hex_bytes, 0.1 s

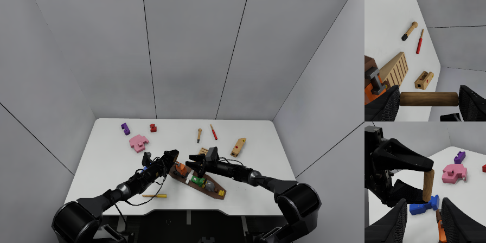R 53 758 399, -91 20 35, 40 28 87, 33. L -21 775 424, 58 38 72, 27 -93 26, 59. Camera 970, 2 77 63, 100 -2 0

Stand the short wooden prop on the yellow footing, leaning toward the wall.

7F47FD7E47F0808808AE07EE8137F77B57FC7BCD27
